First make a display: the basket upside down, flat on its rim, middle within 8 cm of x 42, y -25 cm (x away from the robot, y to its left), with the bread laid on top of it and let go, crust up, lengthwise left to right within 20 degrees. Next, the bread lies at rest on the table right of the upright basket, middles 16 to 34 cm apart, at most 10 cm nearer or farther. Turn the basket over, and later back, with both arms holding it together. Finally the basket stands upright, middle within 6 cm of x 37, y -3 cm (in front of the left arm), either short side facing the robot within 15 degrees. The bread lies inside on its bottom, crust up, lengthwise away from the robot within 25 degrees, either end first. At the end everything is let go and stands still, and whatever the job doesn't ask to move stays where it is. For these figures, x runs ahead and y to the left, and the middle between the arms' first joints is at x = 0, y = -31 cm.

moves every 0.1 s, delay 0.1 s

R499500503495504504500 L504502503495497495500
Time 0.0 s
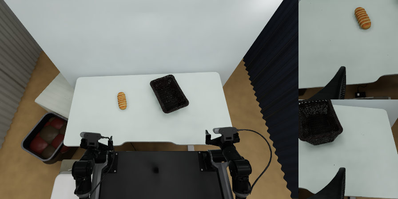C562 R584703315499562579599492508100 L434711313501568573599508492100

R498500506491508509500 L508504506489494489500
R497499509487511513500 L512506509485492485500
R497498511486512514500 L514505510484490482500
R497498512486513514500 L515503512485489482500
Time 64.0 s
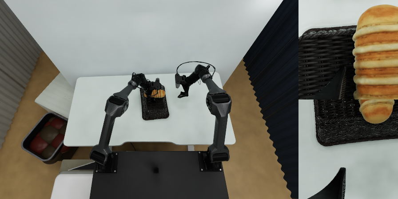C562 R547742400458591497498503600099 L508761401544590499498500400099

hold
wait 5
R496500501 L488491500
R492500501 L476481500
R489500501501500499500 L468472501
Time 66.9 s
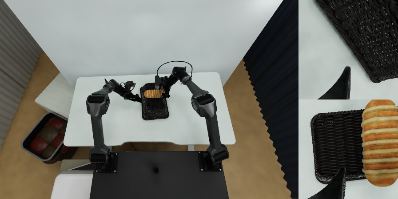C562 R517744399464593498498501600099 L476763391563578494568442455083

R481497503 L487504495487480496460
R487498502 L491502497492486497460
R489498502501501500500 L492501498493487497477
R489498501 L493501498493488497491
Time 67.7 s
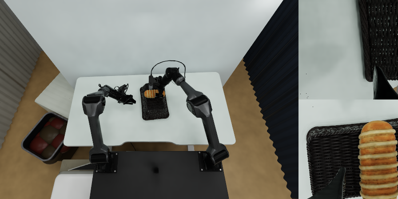C562 R508744400464593501499499600099 L470766388568573499573432491024

R492497501 L494501498494491498500
R491497500 L494502497494491498500
R493497501 L495501498495493498500
R496497500 L497500499497496499500
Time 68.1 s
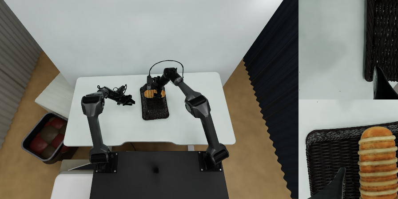C562 R505744400465594502499498600099 L469768387569572501572431502024

R499497500
R500497501
R501497501
R501497501
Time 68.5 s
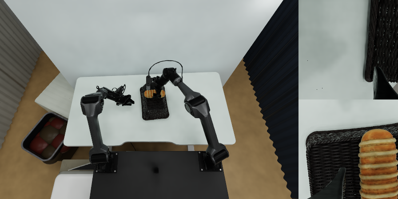C562 R504744400465594502499498600099 L468768387569572502572431505024

R501497500
R500498500
hold
hold
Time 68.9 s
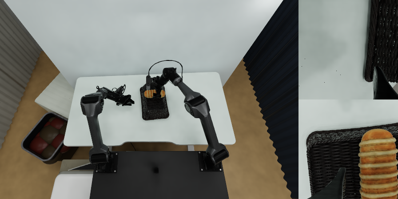C562 R505744400465594501499498600099 L468768387569572502572431505024

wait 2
R501510503499500500500
R502518506497499499500
R503524506496499498500
R504522504496499498500
R505519502497500499500
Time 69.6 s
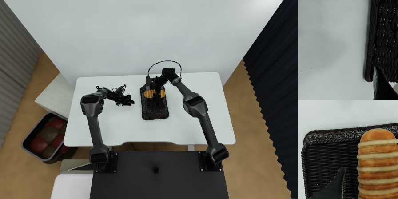C562 R504749401466594499498500600099 L468768387569572502572431505024

R504515502
R503513502
R502513501
R502513501
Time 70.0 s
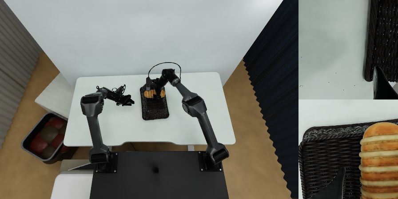C562 R505753401467594497498503600099 L468768387569572501572431505024

R501514502
R501512502
R501510502
R501509501
